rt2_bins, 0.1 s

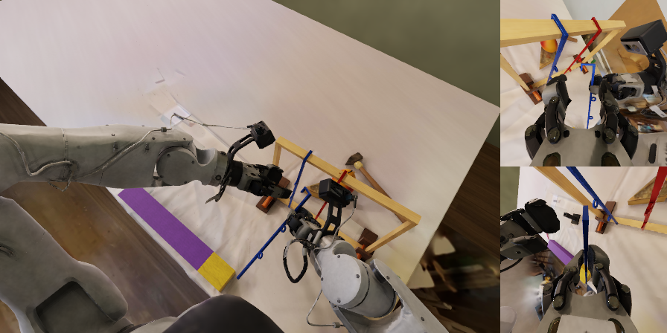R 417 92 247, 37 70 -61, 40 -71 -58, 7. L 436 147 298, 57 -70 -44, -47 -71 52, 54. Camera 177 17 868, 38 33 -86, 66 -75 0

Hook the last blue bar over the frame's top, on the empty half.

0 131 121 132 137 131 111 255 121 148 128 134 128 130 139
